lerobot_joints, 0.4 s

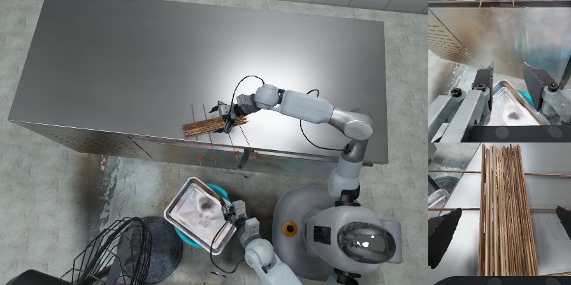R joints -70 -52 26 76 122 -30 -36, 625 -426 834, 73 24 -64, 32 -95 1, 92. L joints 85 67 -79 -95 -116 25 18, 532 -107 836, 48 -64 -60, -88 -36 -31, 30. Camera 560 -28 2072, 3 -24 -97, -99 -12 0
{"right_j1.pos": -69.9, "right_j2.pos": -52.3, "right_j3.pos": 26.0, "right_j4.pos": 76.0, "right_j5.pos": 121.5, "right_j6.pos": -30.4, "right_j7.pos": -35.9, "right_grip.pos": 100, "left_j1.pos": 85.5, "left_j2.pos": 67.2, "left_j3.pos": -79.3, "left_j4.pos": -95.4, "left_j5.pos": -116.3, "left_j6.pos": 24.6, "left_j7.pos": 17.9, "left_grip.pos": 33}

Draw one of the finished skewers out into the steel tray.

{"right_j1.pos": -70.5, "right_j2.pos": -55.2, "right_j3.pos": 22.4, "right_j4.pos": 76.0, "right_j5.pos": 124.4, "right_j6.pos": -27.9, "right_j7.pos": -37.7, "right_grip.pos": 100, "left_j1.pos": 88.3, "left_j2.pos": 77.5, "left_j3.pos": -81.2, "left_j4.pos": -86.0, "left_j5.pos": -117.7, "left_j6.pos": 22.5, "left_j7.pos": 20.8, "left_grip.pos": 33}
